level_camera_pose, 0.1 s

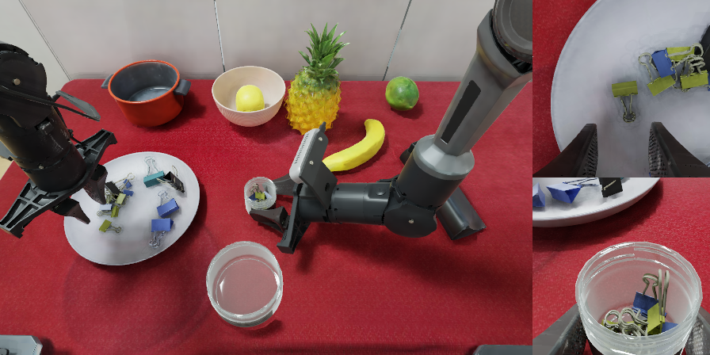R -9 433 268, -84 44 31, 35 1 94, 51. L -261 376 225, -7 100 0, 39 3 92, 27. Camera 458, -1 81 59, 100 1 0
R498608317416544531535501594051 L435594306493600500539503592027

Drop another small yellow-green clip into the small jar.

R498608317416544531535501594047 L434596306492600500538504592027
